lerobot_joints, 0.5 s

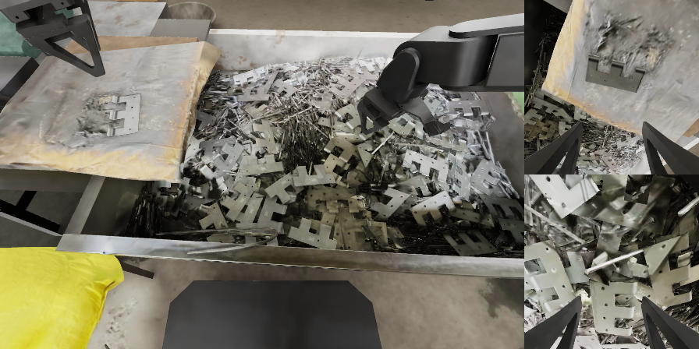R joints -88 42 114 -96 89 22 -62, 575 -227 119, 9 -3 -100, -54 84 -8, 61. L joints 114 -54 -116 98 -81 25 77, 534 265 304, 4 -8 -100, 91 42 0, 60. Torso joints 187. Base. Camera 219 23 503, 51 0 -86, 0 -100 0
{"right_j1.pos": -88.4, "right_j2.pos": 42.3, "right_j3.pos": 113.8, "right_j4.pos": -96.4, "right_j5.pos": 88.8, "right_j6.pos": 22.1, "right_j7.pos": -61.5, "right_grip.pos": 61, "left_j1.pos": 114.5, "left_j2.pos": -54.3, "left_j3.pos": -115.9, "left_j4.pos": 98.2, "left_j5.pos": -80.5, "left_j6.pos": 25.0, "left_j7.pos": 76.7, "left_grip.pos": 60, "t1.pos": 187.3, "forward.pos": 0.0, "left.pos": 0.0, "turn_left.pos": 0.0}

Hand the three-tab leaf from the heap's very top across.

{"right_j1.pos": -87.8, "right_j2.pos": 42.2, "right_j3.pos": 113.1, "right_j4.pos": -96.3, "right_j5.pos": 89.0, "right_j6.pos": 22.1, "right_j7.pos": -61.8, "right_grip.pos": 62, "left_j1.pos": 114.5, "left_j2.pos": -54.3, "left_j3.pos": -115.9, "left_j4.pos": 98.2, "left_j5.pos": -80.5, "left_j6.pos": 25.0, "left_j7.pos": 76.7, "left_grip.pos": 61, "t1.pos": 187.3, "forward.pos": -0.1, "left.pos": 0.0, "turn_left.pos": 0.0}
